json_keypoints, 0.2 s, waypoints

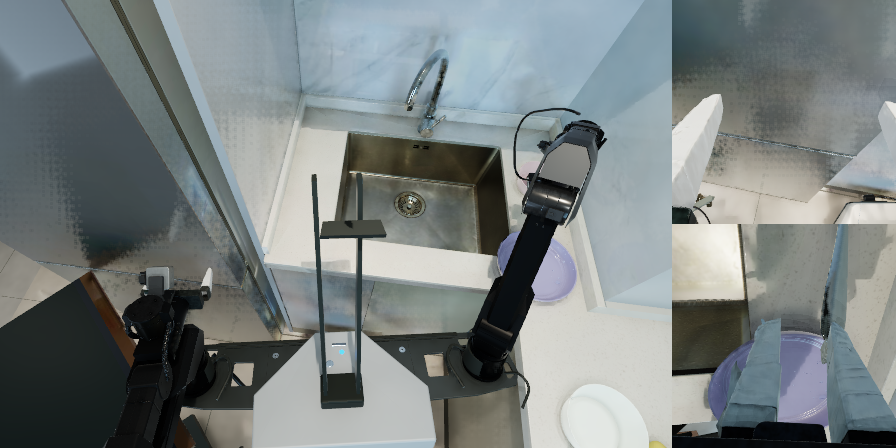R 320 -541 103, 8 -16 -98, -20 -97 14, 28. L 145 335 140, 93 3 -36, 1 -100 -5, 101. Camera -176 23 904, 49 -3 -87, -5 -100 1
{"right": {"points": [311.0, -522.1, 221.0, 325.3, -518.2, 99.5, 315.4, -564.8, 106.4]}, "left": {"points": [33.3, 331.8, 184.0, 145.5, 274.6, 137.2, 144.5, 395.4, 143.3]}}

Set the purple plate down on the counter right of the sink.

{"right": {"points": [272.8, -464.1, 232.9, 284.0, -467.5, 111.1, 275.7, -513.3, 121.0]}}
